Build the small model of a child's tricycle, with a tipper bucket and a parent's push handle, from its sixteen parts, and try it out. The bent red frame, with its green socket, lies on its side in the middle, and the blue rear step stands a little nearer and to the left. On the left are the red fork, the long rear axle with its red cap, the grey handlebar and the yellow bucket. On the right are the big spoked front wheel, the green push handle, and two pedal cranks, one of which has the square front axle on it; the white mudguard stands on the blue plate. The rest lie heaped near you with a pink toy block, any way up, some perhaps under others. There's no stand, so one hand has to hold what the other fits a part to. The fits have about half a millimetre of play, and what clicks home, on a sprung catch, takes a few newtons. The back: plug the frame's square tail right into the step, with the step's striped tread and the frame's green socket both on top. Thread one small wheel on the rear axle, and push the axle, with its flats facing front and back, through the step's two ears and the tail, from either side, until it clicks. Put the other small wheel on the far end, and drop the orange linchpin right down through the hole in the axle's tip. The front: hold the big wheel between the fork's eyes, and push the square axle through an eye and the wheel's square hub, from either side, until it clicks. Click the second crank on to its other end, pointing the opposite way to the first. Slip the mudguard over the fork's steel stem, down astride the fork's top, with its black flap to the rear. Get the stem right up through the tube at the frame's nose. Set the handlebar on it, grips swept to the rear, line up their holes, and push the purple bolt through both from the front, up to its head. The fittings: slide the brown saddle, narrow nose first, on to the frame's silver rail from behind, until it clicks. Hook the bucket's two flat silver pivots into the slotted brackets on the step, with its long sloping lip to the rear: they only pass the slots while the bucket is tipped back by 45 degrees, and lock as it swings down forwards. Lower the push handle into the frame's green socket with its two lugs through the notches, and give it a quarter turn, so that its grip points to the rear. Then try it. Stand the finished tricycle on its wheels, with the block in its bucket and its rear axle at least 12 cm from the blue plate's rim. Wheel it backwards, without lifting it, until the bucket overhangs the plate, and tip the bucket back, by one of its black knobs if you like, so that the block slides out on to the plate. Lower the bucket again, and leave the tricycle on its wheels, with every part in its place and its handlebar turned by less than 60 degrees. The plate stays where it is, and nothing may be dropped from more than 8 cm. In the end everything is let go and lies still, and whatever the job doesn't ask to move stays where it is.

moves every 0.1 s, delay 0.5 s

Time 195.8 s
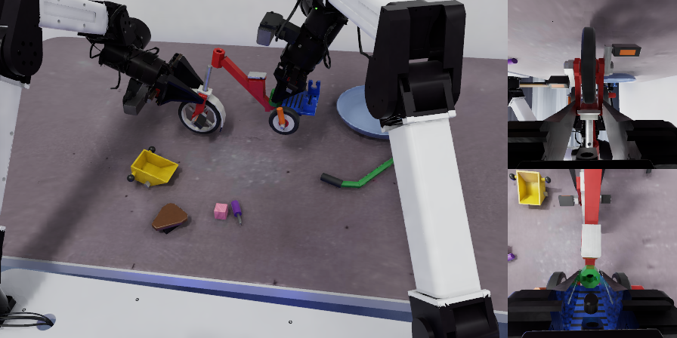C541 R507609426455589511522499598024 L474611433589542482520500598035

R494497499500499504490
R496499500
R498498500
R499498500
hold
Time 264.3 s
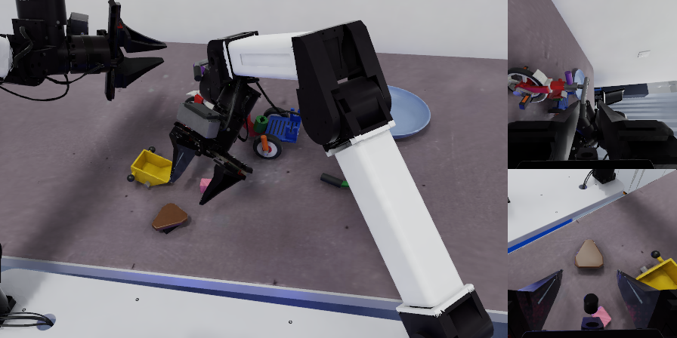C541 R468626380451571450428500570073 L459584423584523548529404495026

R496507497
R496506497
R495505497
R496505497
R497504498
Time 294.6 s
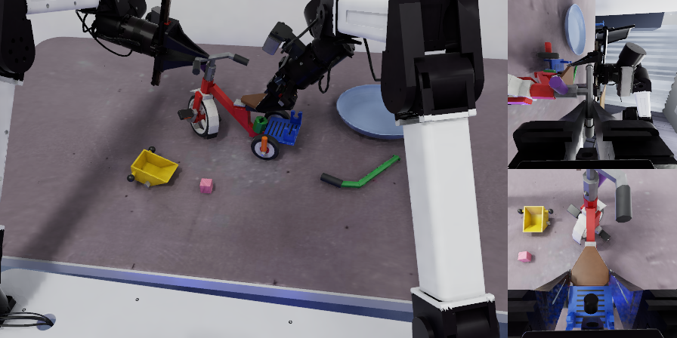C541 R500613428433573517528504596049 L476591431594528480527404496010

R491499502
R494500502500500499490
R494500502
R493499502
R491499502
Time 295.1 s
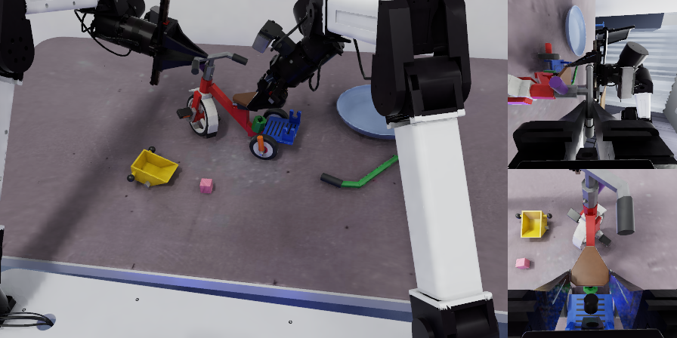C541 R496613429433573516528504596049 L476591431594528480527404495010

R489499503
R490500502
R492499501 L502500498
R492499501 L502500498
R492499501 L502500498
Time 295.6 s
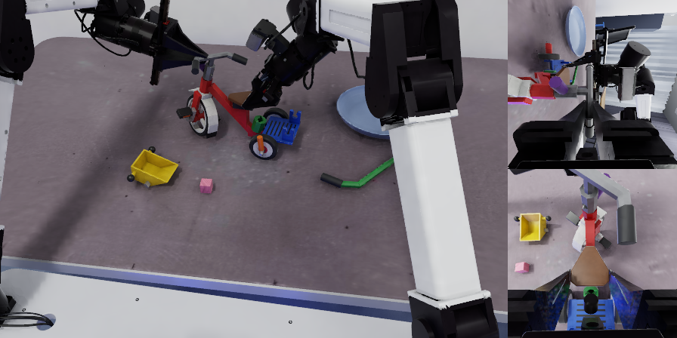C541 R494613430434574516529505596049 L476591432594528481527404495010

R492500500 L502499498
R493500500 L502499498
R493499500 L502499498
R493499501 L502499498
R493499500 L502499498
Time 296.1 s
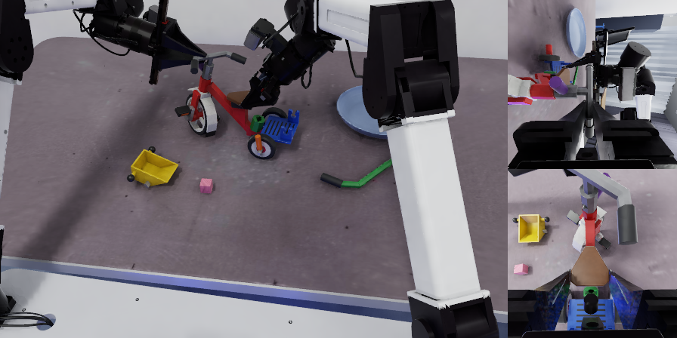C541 R494613430435574516529506595049 L475591432594528481527404495010

R493499500 L502499498
R493499501 L502499498
R493499500 L502499498
R493499500 L502500498
R490500501 L502499499
R488500502 L502499499
R488499502 L502499498
R489499502502499502490 L502499498
R489499501503499502490 L502499498
R489499502503498502490 L502499498
R489499502503498502490 L502499498
R490499501502498502490 L502499498
R491499501502498501490 L502499498
R492499500502498501490 L501499499
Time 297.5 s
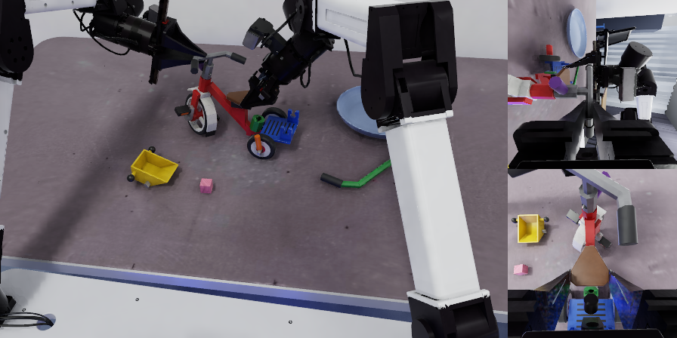C541 R493613430435575516530506595049 L475591432594529481528404495010

R492499500 L501499499
R492499501502498502490 L501499498
R492499501502498502490 L501499498
R492499501502498502490 L501499499
R492499500502498502490 L501499499
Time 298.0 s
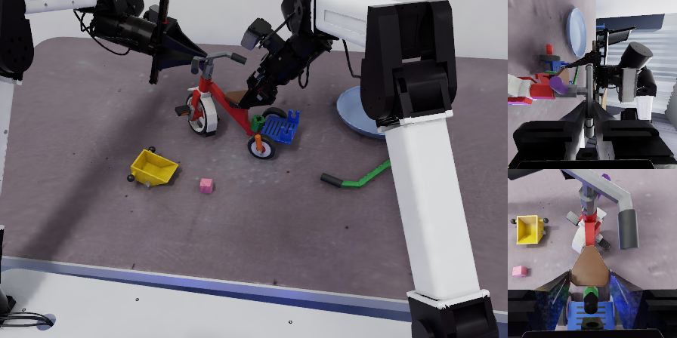C541 R493613431435574516530505595049 L475591432594529481528404494010

R492499500502498502490 L501499499
R492499501 L501499498
R492499501 L501499499
R492499500
R492499500502498502516 L501499499500500499516
R492499501502498502516 L501499499500500499516
R495500499500499501511 L500500500500500499512
R507503500498501498500 L491501508502497501500
R512503502498503498500 L490501509502497502500
R507502501 L495502504
R503502499 L499502501
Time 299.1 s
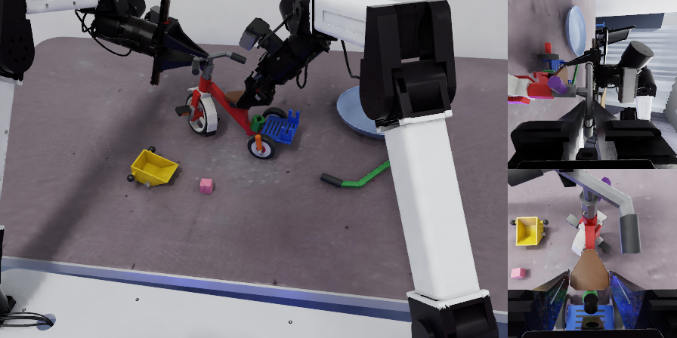C541 R488612431432572517526503596062 L479591429594526477526403496023

L499502501
hold
hold
hold
hold
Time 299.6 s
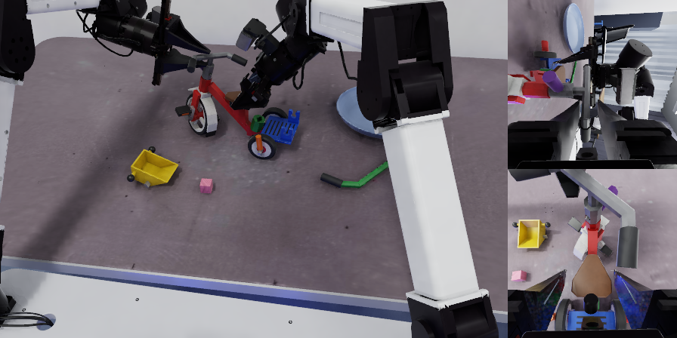C541 R490613431433573516528504596064 L477591430594527479527404496024

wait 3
R510490498500500500512 L492499502
R519480496500499500512 L484496503
R529481490501499499507 L480496503
R533487485500498499500 L482496501
R528494485 L487497500
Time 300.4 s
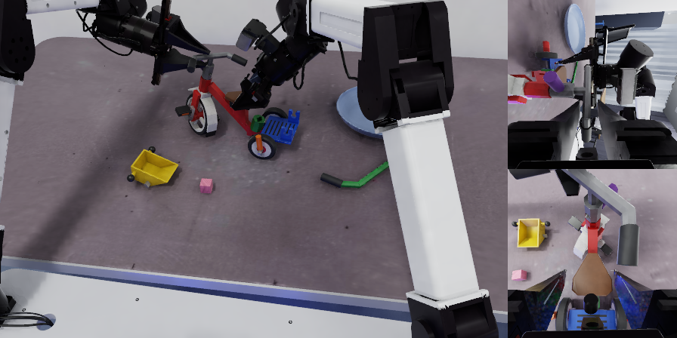C541 R490613431434573516528504596064 L477591430594528480527404495024

R518502477499498497500 L493498499
R510506468499497495500 L498499498
R506505472501497495500
R491507479502498496500
R477510482502499496500
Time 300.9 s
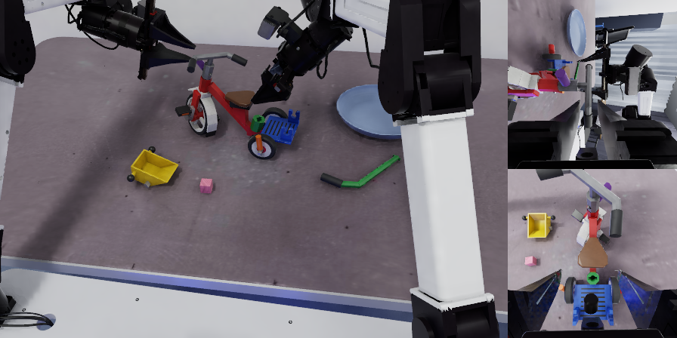C541 R503606426436575516529505596076 L469589433594528480528404494024

R470510483501499497500
R468508486501500498500
R468508490
R468508492501502499500
R466507493501501499500
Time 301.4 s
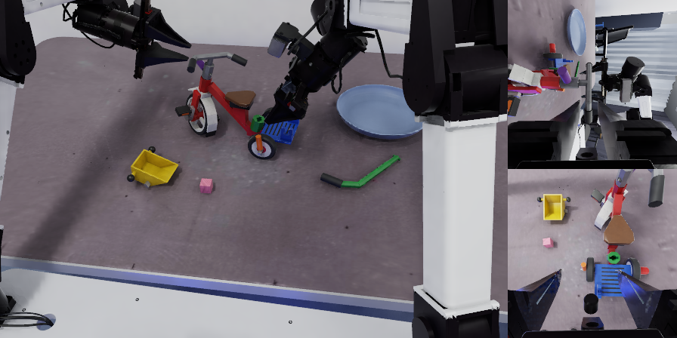C541 R502610412441580513526504596076 L468589433594528480528404494024

R464507494502501499500
R465508495
R465508496501501499500
R464508497
R472505499
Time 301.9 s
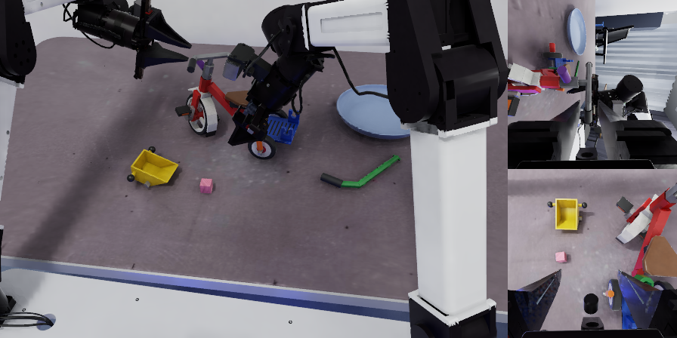C541 R485614405444582513526502597076 L468589432594528480527404494024

R473504500
R473503501501501500500
R475504502
R484502501
R488502502
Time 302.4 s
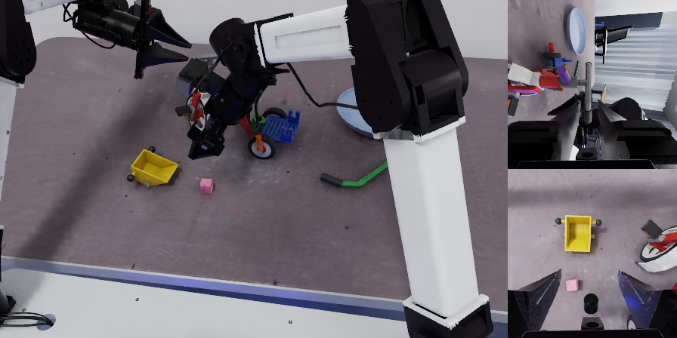C541 R469618402446583513525501597076 L468589432594528480527404494024

R488501503
R487502502502501500500
R488502500
R490501501
R491501503
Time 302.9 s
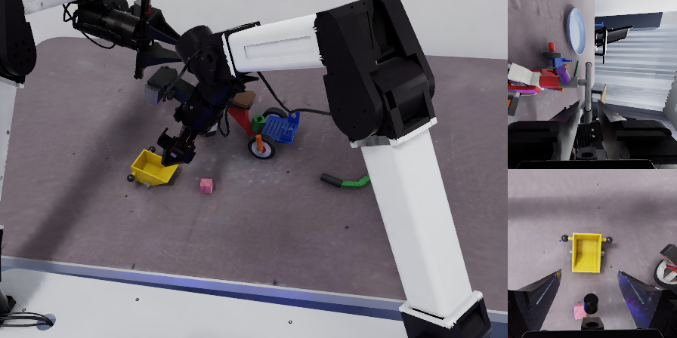C541 R460620402446583514526501597076 L468589432594528480527404494024

R490501503
R490501502
R493500502
R495500502
R497500503
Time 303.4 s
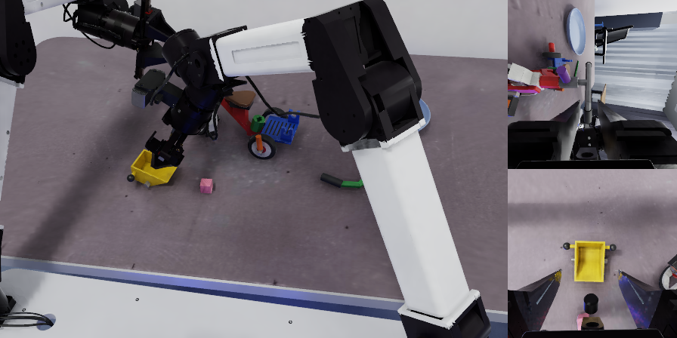C541 R456621401447583514526500597076 L468589432594528480527404494024

R498500503
R499500502
R499500502
R499500502
hold
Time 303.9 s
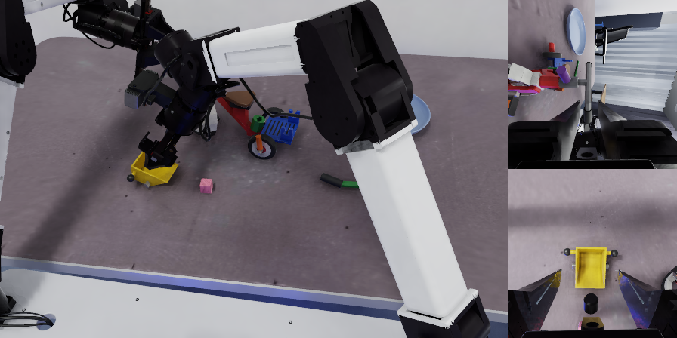C541 R454621401447583515526500596076 L468589432594528480527404494024

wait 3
R495506502
R491511503
R492514502500501499500
R493510500
R494506501
R495505502
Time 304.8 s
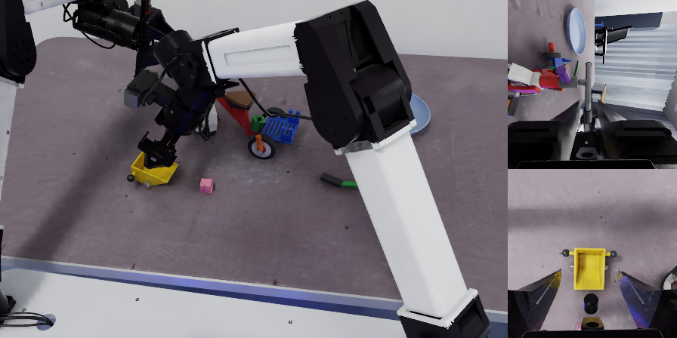C541 R453622402446583516527499596076 L468589432594528480527404494024

R496507502
R496507501
R495507501
R495505501
R497503500
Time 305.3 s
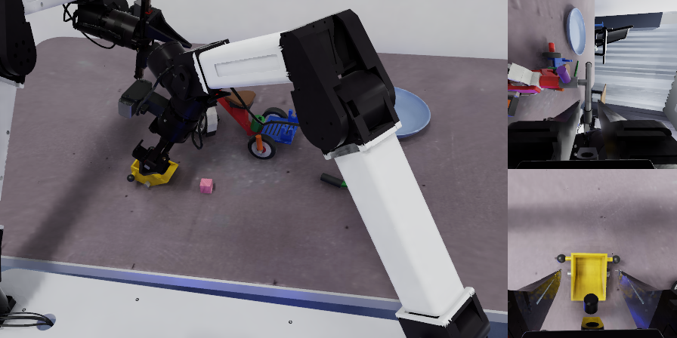C541 R450627403447583516527499596076 L468589432594528480527404494024

hold
hold
hold
R500500500500500500462
R500500500500500500462
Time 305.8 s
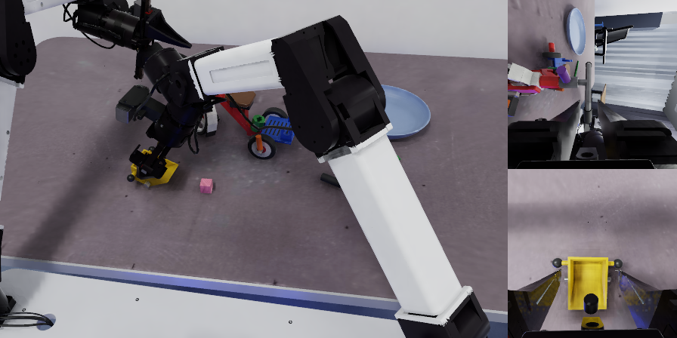C541 R449629403447583516527499596076 L468589432594528480527404494024

R500500500500500500476
R500500500500500500488
R500500500500500500488
R500501499499500500488
hold
hold
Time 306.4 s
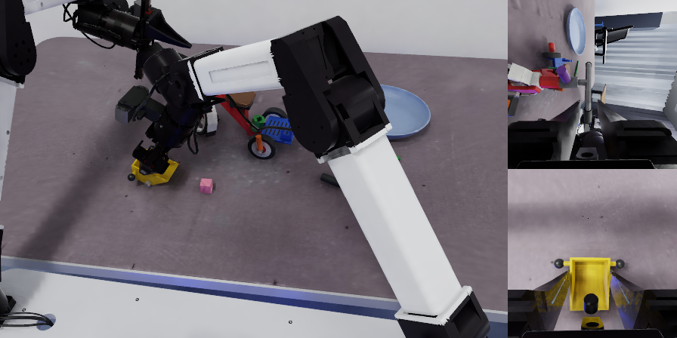C541 R448629403447583516527499596051 L468589432594528480527404494024

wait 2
R503485498
R506469497
R518470493500499503490
R529477490500499505490
R535488490500499504490
R535490493501499504490
R533488493501498506490
R533487494501498506490
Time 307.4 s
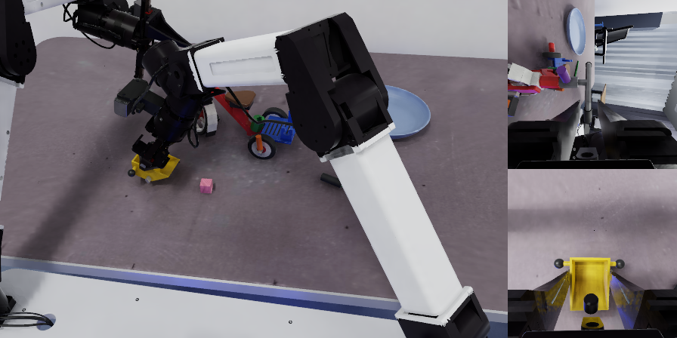C541 R451622401447583515528500596051 L468589432594528480527404494024

R534487497501498506490
R534487498502498507490
R535488499502498507490
R520491499502498505490
R520491501502498505490
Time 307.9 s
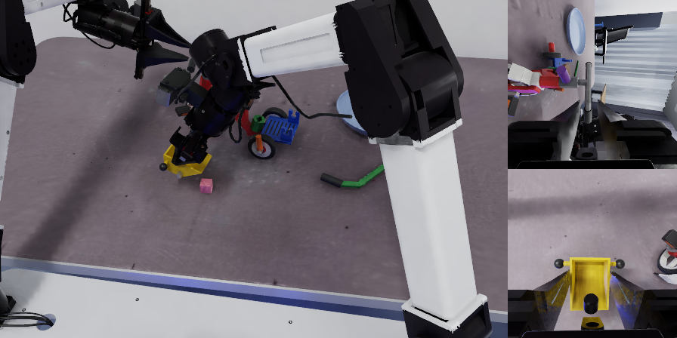C541 R471618397442580513528505596051 L468589432594528480527404494024

R527491502502498506490
R536489505502499508490
R523492502502498505490
R519492503502497506490
R524490506503498507490
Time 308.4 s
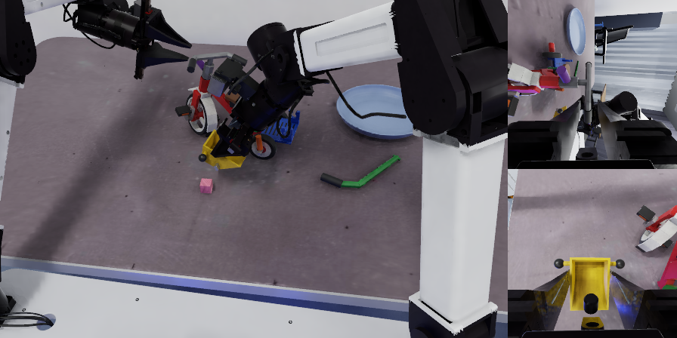C541 R483614397436576514528506596051 L468589432594528480527404494024

R534489511503499508490
R521492506503499506490
R516492509503498507490
R519491516505498508490
R527490523506500509490
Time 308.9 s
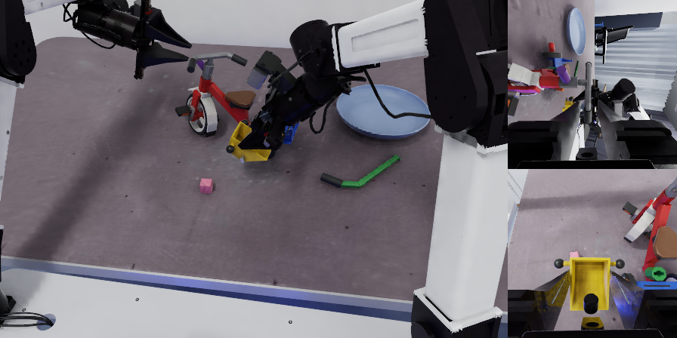C541 R499611401429568517528506596051 L468589432594528480527404494024

R517492514504499506490
R508493515504498506490
R505494519504499507490
R507494522505500507490
R507494519505500505490
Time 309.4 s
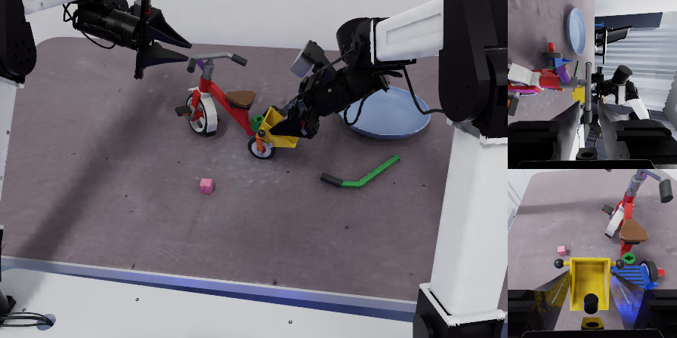C541 R509609408423560521529504596051 L468589432594528480527404494024

R505493515504499504490
R502497511503499504490
R501501507502499503490
R500502506502499503490
R500500506503499502490
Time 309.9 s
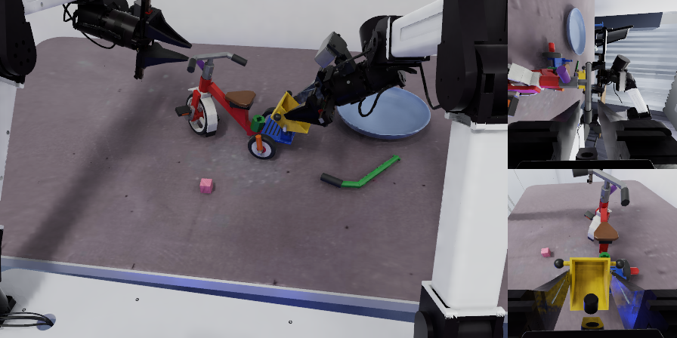C541 R514608418419552525530502595051 L468589432594528480527404494024

R501500506503499502490
R500500506502500502490
R500500505502500502490
R500498503
R500497501
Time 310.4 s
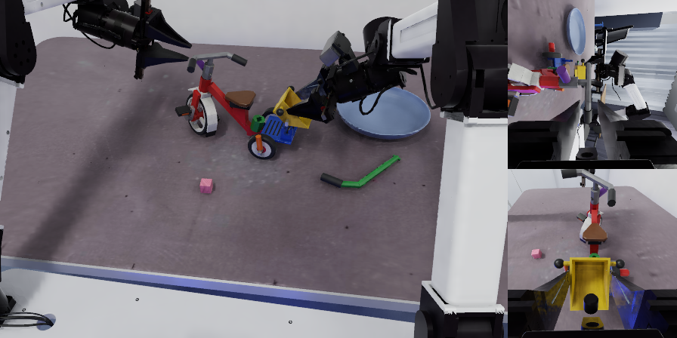C541 R515610422417550525530501595051 L468589432594528480527404494024

R500497500
R500497500
R500496500
R500497500
R499498500
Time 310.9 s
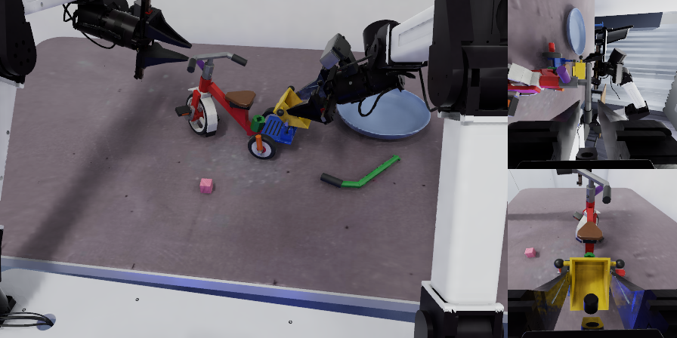C541 R515611424417549527530499595051 L468589432594528480527404494024

hold
hold
R500500499
R500502499
R500503499
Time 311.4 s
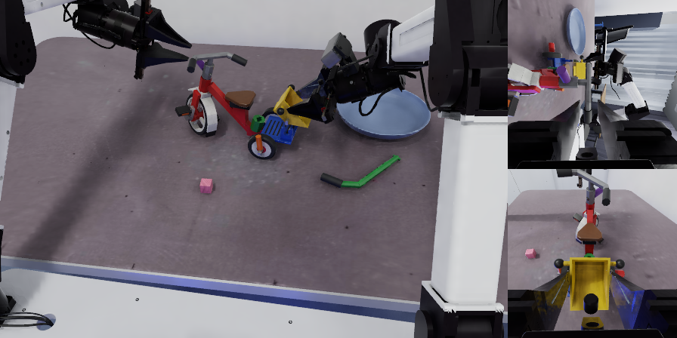C541 R515610424416548526530499596051 L468589432594528480527404494024

R501504499
R500505499
R500505499
R500505499
R500504499
R500504500
R501504500
